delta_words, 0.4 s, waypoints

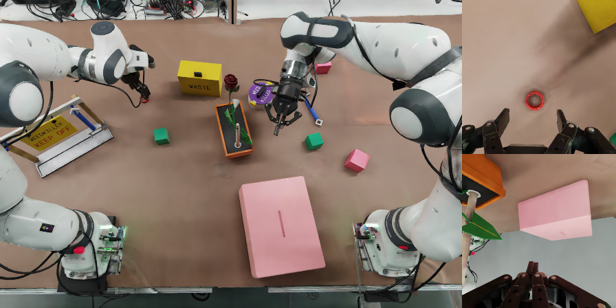R 148 825 376, -29 37 -88, 95 -2 -32, 0. L -384 986 627, 0 100 0, 78 0 -63, 72. Camera 1045, 0 94 34, 100 0 0

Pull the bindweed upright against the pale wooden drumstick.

R left 48 down 43 away 91 tipnear 3 cw 31 tipleft 1 L right 1 tipaway 0 close 1
